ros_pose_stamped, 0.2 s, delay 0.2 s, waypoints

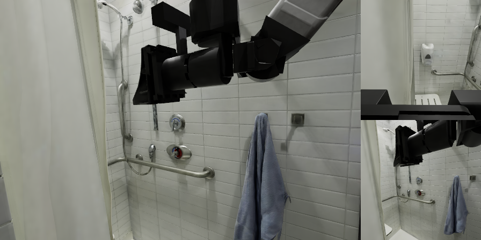R 461 352 161, 89 45 -1, 45 -89 1, 27. Camera 80 443 163, 90 -42 -13, -43 -90 -6
pose: {position: {x: 0.4610, y: 0.3521, z: 0.1608}, orientation: {x: -0.691, y: -0.168, z: -0.685, w: 0.159}}
gripper: {position: 0.0269}

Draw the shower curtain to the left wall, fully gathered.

pose: {position: {x: 0.4615, y: 0.3500, z: 0.1599}, orientation: {x: -0.693, y: -0.168, z: -0.684, w: 0.157}}
gripper: {position: 0.0262}
